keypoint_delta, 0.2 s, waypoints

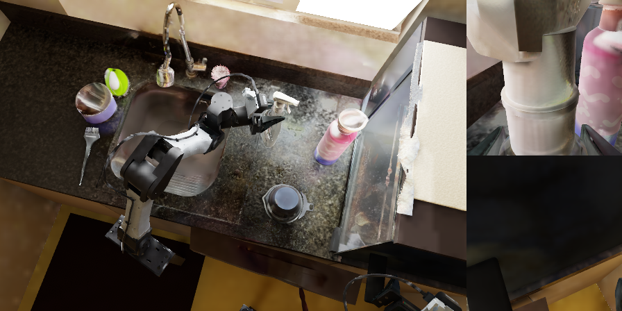R 389 820 -32, 46 57 68, 81 4 -59, 98. L 132 937 464, 98 5 18, 18 -5 -98, 46. Camera 1118, 0 94 33, 100 0 0

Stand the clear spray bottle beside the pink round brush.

R500500500 L500480491491488580472482540
